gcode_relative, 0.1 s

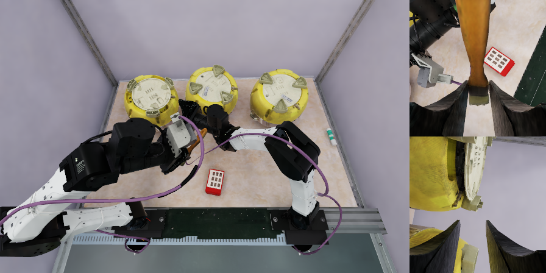R 400 139 219, 46 89 -4, -6 7 100, 30. L 136 93 333, 44 -72 -53, -89 -44 -14, 24. Camera -109 19 852, 50 3 -87, 1 -100 -4

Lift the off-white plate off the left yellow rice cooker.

T1 G91 G1 X-0.5 Y2.0 Z-1.2 A-0.3 B0.3 C0.3 S29.6
T2 G91 G1 X0.0 Y0.0 Z0.0 A0.0 B0.0 C0.0 S0.0
